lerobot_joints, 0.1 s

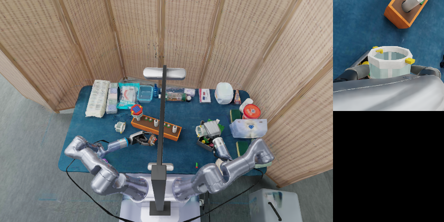R joints 32 -62 -3 -117 -68 77 -35, 374 -267 179, 22 36 -90, 90 29 34, 69, tips -15 87 132, -22 147 134, -28 82 85, -45 82 78, -63 85 72. L joints -40 -82 1 -77 110 51 -99, 313 72 137, -29 -93 25, 82 -37 -43, 73, tips -1 79 136, 12 145 149, 16 84 79, 34 89 74, 51 88 66. Camera -188 -7 1331, 52 -1 -85, 2 -100 3
{"right_j1.pos": 31.7, "right_j2.pos": -61.6, "right_j3.pos": -3.1, "right_j4.pos": -117.5, "right_j5.pos": -67.7, "right_j6.pos": 76.6, "right_j7.pos": -34.9, "right_grip.pos": 65, "right_thumb_x.pos": -15.3, "right_thumb_y.pos": 86.9, "right_thumb_z.pos": 131.9, "right_index_x.pos": -22.5, "right_index_y.pos": 147.1, "right_index_z.pos": 134.4, "right_middle_x.pos": -28.2, "right_middle_y.pos": 81.5, "right_middle_z.pos": 85.4, "right_ring_x.pos": -45.0, "right_ring_y.pos": 82.3, "right_ring_z.pos": 77.6, "right_little_x.pos": -63.1, "right_little_y.pos": 85.0, "right_little_z.pos": 72.5, "left_j1.pos": -40.0, "left_j2.pos": -82.4, "left_j3.pos": 0.8, "left_j4.pos": -76.6, "left_j5.pos": 110.4, "left_j6.pos": 51.0, "left_j7.pos": -98.8, "left_grip.pos": 71, "left_thumb_x.pos": -1.4, "left_thumb_y.pos": 78.6, "left_thumb_z.pos": 135.9, "left_index_x.pos": 11.9, "left_index_y.pos": 144.7, "left_index_z.pos": 149.1, "left_middle_x.pos": 16.2, "left_middle_y.pos": 84.1, "left_middle_z.pos": 79.1, "left_ring_x.pos": 34.1, "left_ring_y.pos": 89.4, "left_ring_z.pos": 73.5, "left_little_x.pos": 51.4, "left_little_y.pos": 87.6, "left_little_z.pos": 66.4}

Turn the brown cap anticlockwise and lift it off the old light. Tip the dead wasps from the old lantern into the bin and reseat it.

{"right_j1.pos": 35.9, "right_j2.pos": -56.6, "right_j3.pos": -1.6, "right_j4.pos": -117.1, "right_j5.pos": -67.2, "right_j6.pos": 68.4, "right_j7.pos": -21.7, "right_grip.pos": 22, "right_thumb_x.pos": -15.4, "right_thumb_y.pos": 86.6, "right_thumb_z.pos": 132.1, "right_index_x.pos": -22.4, "right_index_y.pos": 147.5, "right_index_z.pos": 134.4, "right_middle_x.pos": -28.2, "right_middle_y.pos": 81.6, "right_middle_z.pos": 85.3, "right_ring_x.pos": -45.0, "right_ring_y.pos": 82.3, "right_ring_z.pos": 77.6, "right_little_x.pos": -63.1, "right_little_y.pos": 85.0, "right_little_z.pos": 72.5, "left_j1.pos": -40.0, "left_j2.pos": -82.4, "left_j3.pos": 0.8, "left_j4.pos": -76.6, "left_j5.pos": 110.4, "left_j6.pos": 51.0, "left_j7.pos": -98.8, "left_grip.pos": 26, "left_thumb_x.pos": -1.4, "left_thumb_y.pos": 78.5, "left_thumb_z.pos": 136.0, "left_index_x.pos": 11.8, "left_index_y.pos": 145.0, "left_index_z.pos": 149.1, "left_middle_x.pos": 16.2, "left_middle_y.pos": 84.1, "left_middle_z.pos": 79.1, "left_ring_x.pos": 34.1, "left_ring_y.pos": 89.4, "left_ring_z.pos": 73.5, "left_little_x.pos": 51.4, "left_little_y.pos": 87.6, "left_little_z.pos": 66.3}
